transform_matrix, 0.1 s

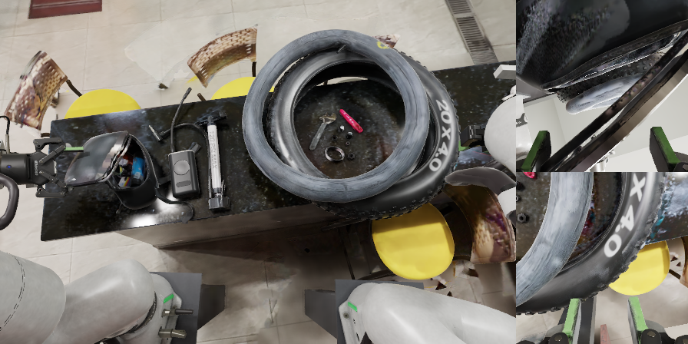R 356 -452 295, 17 0 -99, -1 -100 0, 44. L 325 462 167, 23 -87 -43, 96 13 26, 85. Camera 67 -5 907, 33 3 -94, 4 -100 -1
right matrix: 0.986 -0.008 0.167 0.356 -0.008 -1.000 -0.002 -0.452 0.167 0.001 -0.986 0.295; gripper: 0.044
left matrix: 0.167 0.958 0.235 0.325 0.476 0.130 -0.870 0.462 -0.863 0.257 -0.434 0.167; gripper: 0.085

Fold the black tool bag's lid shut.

right matrix: 0.986 -0.009 0.167 0.356 -0.009 -1.000 -0.002 -0.452 0.167 0.001 -0.986 0.295
left matrix: 0.440 0.869 0.226 0.306 0.500 -0.028 -0.865 0.475 -0.746 0.494 -0.447 0.133
